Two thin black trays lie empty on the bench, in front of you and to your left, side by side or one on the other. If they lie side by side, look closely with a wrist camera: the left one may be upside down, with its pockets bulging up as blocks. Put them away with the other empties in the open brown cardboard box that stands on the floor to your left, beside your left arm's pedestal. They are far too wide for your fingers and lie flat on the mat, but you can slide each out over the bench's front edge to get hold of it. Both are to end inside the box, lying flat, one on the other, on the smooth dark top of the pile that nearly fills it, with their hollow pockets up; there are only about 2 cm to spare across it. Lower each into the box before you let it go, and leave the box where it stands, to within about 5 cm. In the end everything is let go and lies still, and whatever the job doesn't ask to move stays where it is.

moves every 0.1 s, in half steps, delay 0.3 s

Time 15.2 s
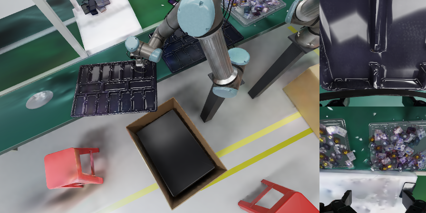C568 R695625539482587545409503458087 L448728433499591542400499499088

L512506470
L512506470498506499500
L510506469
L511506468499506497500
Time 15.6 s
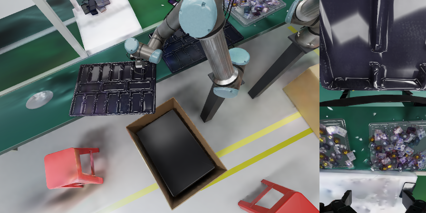C568 R695625539482587545409503458087 L449728430500590543400500501088

L511506468499506497500
L511506468499506497500
L510506469
L510506469498506499500
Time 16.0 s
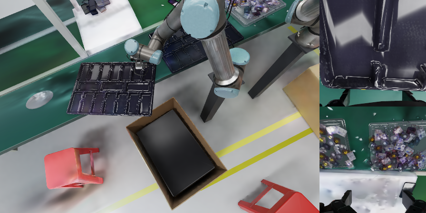C568 R695625539482587545409503458087 L450728427501591542400499504088

L510508469
L511508468498506499500
L511508468
L509508467499506497500
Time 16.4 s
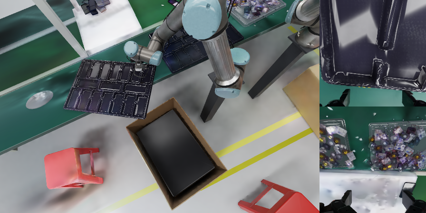C568 R695625539482587545409503458087 L450727424502590543400499506088

L509508467499506497500
L509508467499506497500
L509508467
L500500500500500500500
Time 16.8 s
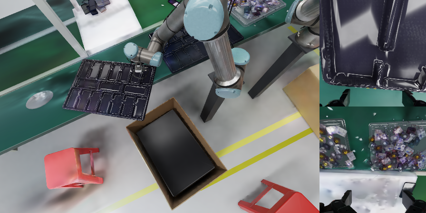C568 R695625539482587545409503458087 L451727421503590542400499509088

hold
hold
L498500504
hold
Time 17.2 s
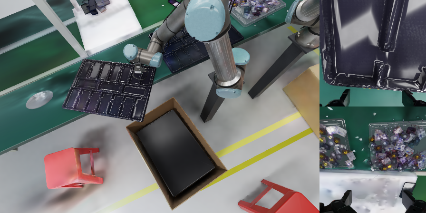C568 R695625539482587545409503458087 L451727420504590543401499511088

hold
hold
hold
hold
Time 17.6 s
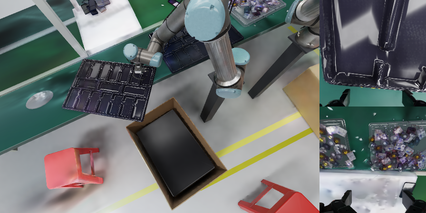C568 R695625539482587545409503458087 L451727420504590542401499510088

hold
L501510503498512499500
L499518506498522499500
L498518504499522497500
L500514500499518497500
L500510496499510497500
L500506491
L499502488
L500500487500502500500
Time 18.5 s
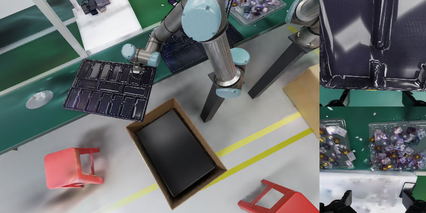C568 R695625539482587545409503458087 L451729421507591542402500518088

L501500483
L501498483500504500500
L502498481
L501496478500504500500
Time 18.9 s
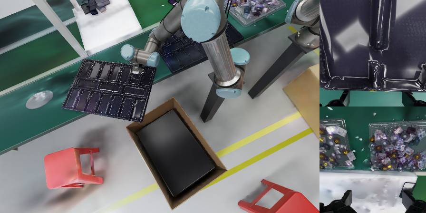C568 R695625539482587545409503458087 L451729420508591541402500520088

L502494477500506500500
L500492476
L501492474500506500500
L501492474
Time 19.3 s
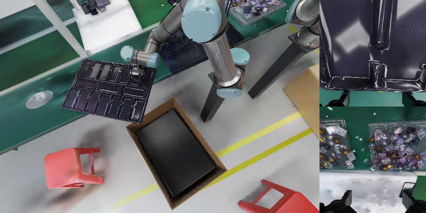C568 R695625539482587545409503458087 L451729418509591541402500521088

L500494480
L500494480499504502500
L500494480
L500496482499504502500
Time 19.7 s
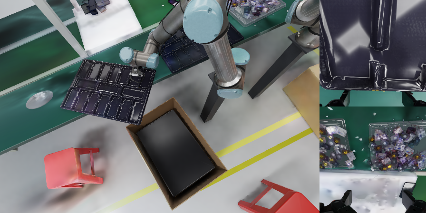C568 R695625539482587545409503458087 L451729415510590541403500524088

L500496482
L500496482500504500500
L500496482
L501496483
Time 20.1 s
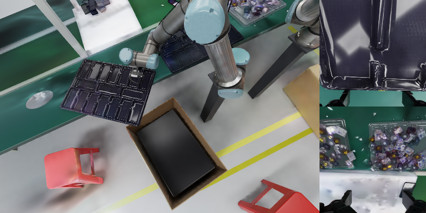C568 R695625539482587545409503458087 L451728413510591541403500525088

L502496486
L501498487498502499500
L503486495
L504476502
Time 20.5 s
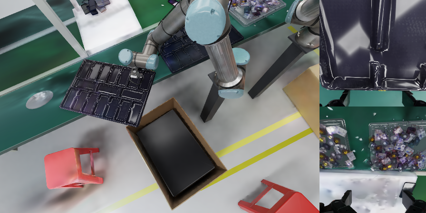C568 R695625539482587545409503458087 L451728412511591541404500526088

L503474504
L502478505
L502484505
L501490503
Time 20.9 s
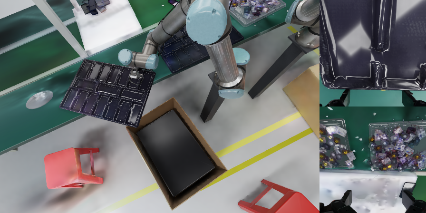C568 R695625539482587545409503458087 L451727411512591540404500527088

L501494503
L500494500
L500496500
hold
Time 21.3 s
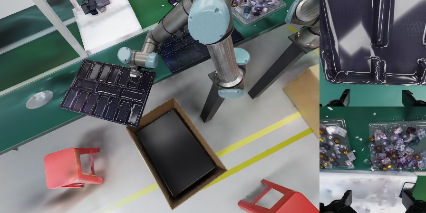C568 R695625539482587545409503458087 L451725411512591540404500527088

hold
hold
L499488497500500500460
L499478497500500500460
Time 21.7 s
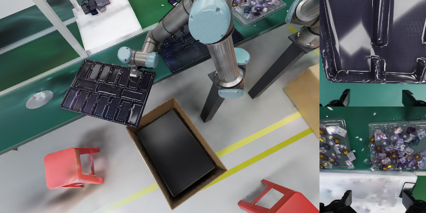C568 R695625539482587545409503458087 L451725411512591540404500527088

L498466495500500500460
L499458493
L497454492500500500460
L497454492500500500460
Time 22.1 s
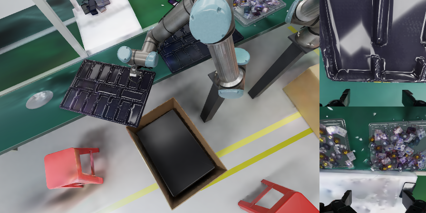C568 R695625539482587545409503458087 L451723411512591540404500527080

L497452492500500500467
L497460492502500501467
L499470493502500501481
L498482495
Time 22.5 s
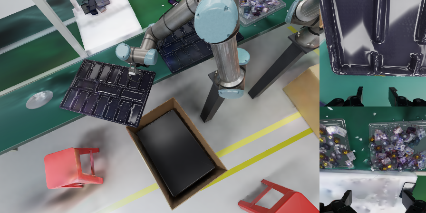C568 R695625539482587545409503458087 L451718411512591540404500527041

L499490497
L499496497
hold
hold
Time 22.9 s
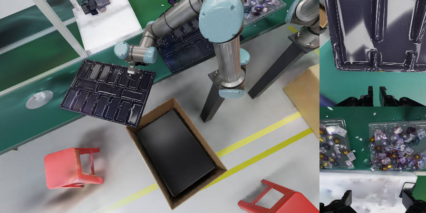C568 R695625539482587545409503458087 L451714410511591541404500527015

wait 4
L504502502
L514502504503500495500
L527504508508498488500
L546506515516496481500
L565506522522492473500
L582504527529490467500
L595500533537486460500
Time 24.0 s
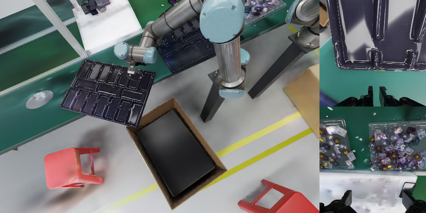C568 R695625539482587545409503458087 L452714410513590542404501527015

L606490538542480453500
L609480540549476448500
L610466543553470443500
L603454544557466439500
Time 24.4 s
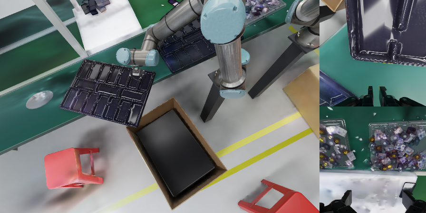C568 R695625539482587545409503458087 L461714413522582553403510524015

L592440543562460434500
L575426537564452433500
L554416530568446430500
L532410517568438430500
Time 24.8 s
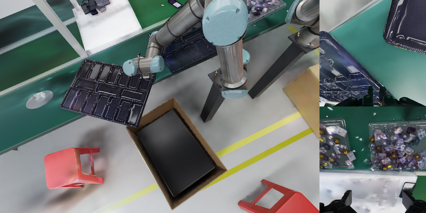C568 R695625539482587545409503458087 L474710419531563571405527517015

L505408503571432429500
L481412484568426430500
L458420463568422430500
L438434440565416431500
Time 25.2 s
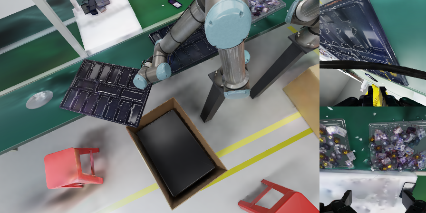C568 R695625539482587545409503458087 L481700423527531591414550509015

L424452416563412432500
L415472394557408434500
L410494372552406436500
L415516352547406438500
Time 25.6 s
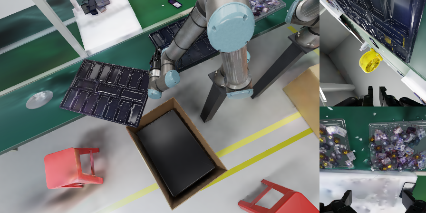C568 R695625539482587545409503458087 L478689420500499600430571501015

L422536336543406441500
L436554326537408444500
L452568321532410446500
L468580319528414449500
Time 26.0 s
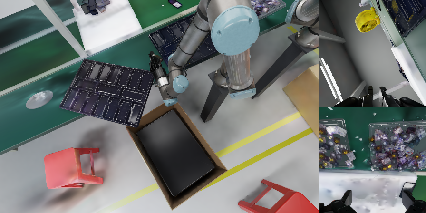C568 R695625539482587545409503458087 L467687406460481590452588497015

L485586325524420454500
L499588332520426458500
L512586347516434461500
L520578363512442466500
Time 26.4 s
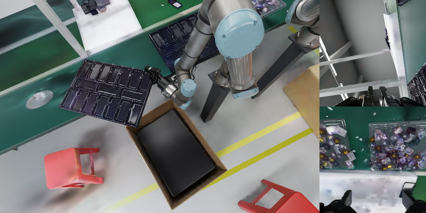C568 R695625539482587545409503458087 L460693385426483565474597496015

L525570386509452471500
L525558408507462477500
L522542435504472482500
L515528458503482488500
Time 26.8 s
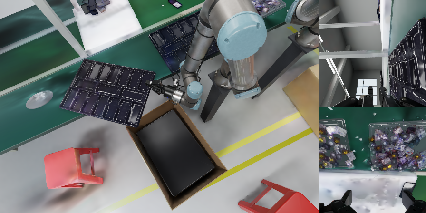C568 R695625539482587545409503458087 L460703366409492541491600498015

L510518478502490492500
L505510489502496496500
L504504495
L503502499
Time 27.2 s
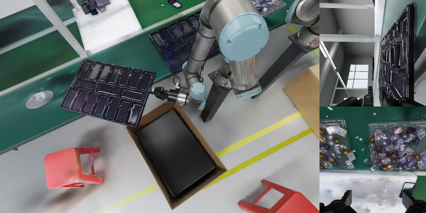C568 R695625539482587545409503458087 L462708357404499528499600500015

hold
hold
hold
hold
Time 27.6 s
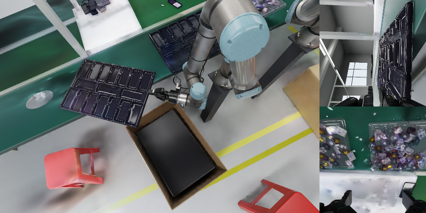C568 R695625539482587545409503458087 L463709356404500527500600500015

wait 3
L496520498
L492568498
L494614499
L496626500
L497602501
L500568500
L500538500
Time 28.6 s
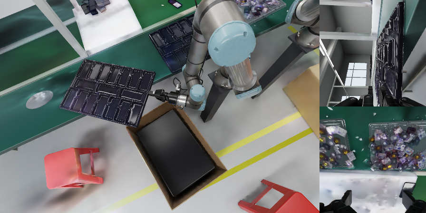C568 R695625539482587545409503458087 L462716356404500527500600500015

L500518500
L500508500
hold
hold
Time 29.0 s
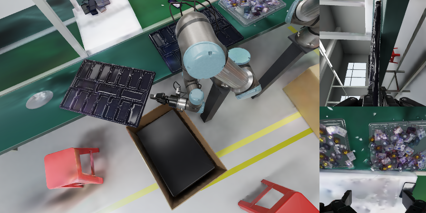C568 R695625539482587545409503458087 L462726356404500527500600500015

hold
hold
hold
L495498502500500500540
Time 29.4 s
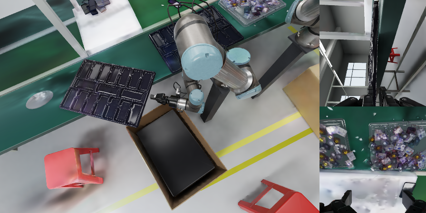C568 R695625539482587545409503458087 L462727356404500527500600500015

L489498504500500500540
L482498505500500500540
L475498506500500500540
L472498507500500500533
L470498508500500500518
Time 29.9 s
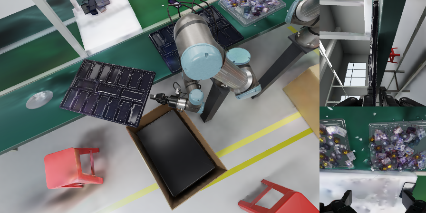C568 R695625539482587545409503458087 L462727357404500527500600500022

L470498508500500500509
L472498507500500500509
L475498506
L477498507
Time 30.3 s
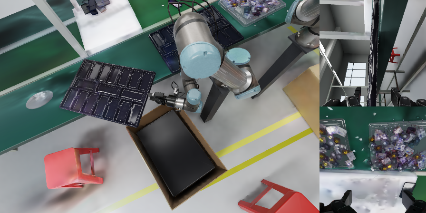C568 R695625539482587545409503458087 L459727357404500527500600500058

L480498506
L482498505
L485498504
L485498504
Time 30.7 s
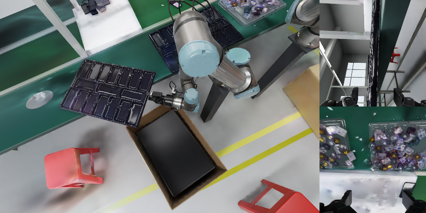C568 R695625539482587545409503458087 L456727358404500527500600500064

L485498504
L488498503
L488498503
L490498502
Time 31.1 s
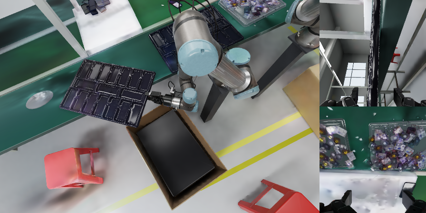C568 R695625539482587545409503458087 L454727359404500527500600500064

L490498502
L490498502
L490498502
L492498503
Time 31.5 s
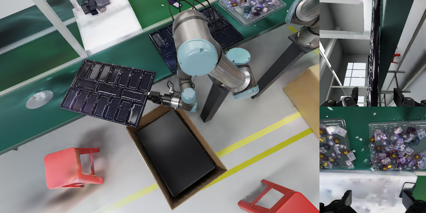C568 R695625539482587545409503458087 L452727359404500527500600500064

L492498503
L492498503
L492498503
L492498503
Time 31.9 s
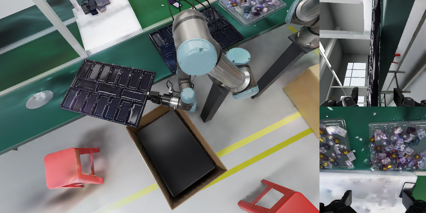C568 R695625539482587545409503458087 L451727359404500527500600500064

L490498502
L493498501
L493498501
L496498500
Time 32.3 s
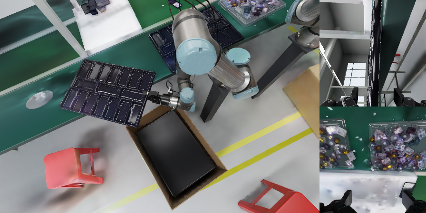C568 R695625539482587545409503458087 L450727360404500527500600500064

hold
hold
hold
L500498500499500502460
